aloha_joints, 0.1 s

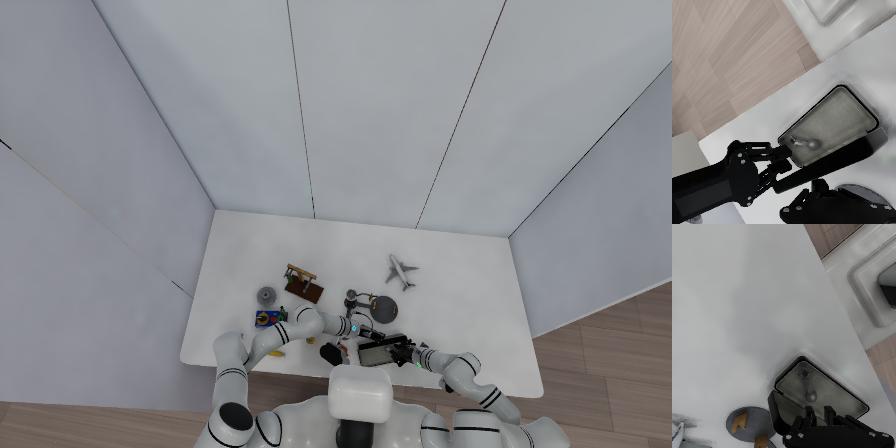R joints -4 88 -123 -118 -138 -59 -16, 228 -156 70, 27 38 -88, -79 61 1, 18. L joints -42 -113 132 72 108 44 -12, 270 -112 81, 1 -67 -74, 51 64 -58, 0. Camera 27 21 1349, 46 1 -89, 1 -100 -1
[-0.738, -1.976, 2.308, 1.262, 1.879, 0.776, -0.211, 0.00, -0.077, 1.543, -2.146, -2.065, -2.403, -1.032, -0.286, 0.29]

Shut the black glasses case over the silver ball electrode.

[-0.715, -1.974, 2.330, 1.294, 1.908, 0.774, -0.238, 0.00, 0.022, 1.457, -2.088, -2.111, -2.260, -1.099, -0.307, 0.28]
